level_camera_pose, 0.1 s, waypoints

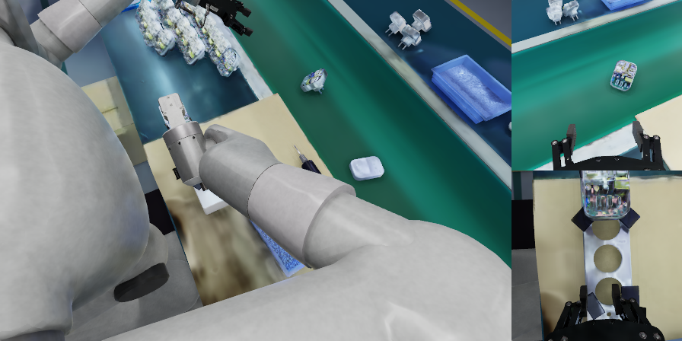R -147 618 332, -19 90 39, 90 0 44, 30. L -25 508 721, 82 57 8, 8 3 -100, 71. Camera 701, 0 88 47, 100 0 0
R463654333481590539590500544030 L494627430582557508508503400071

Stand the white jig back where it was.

R460656335480590539590500544030
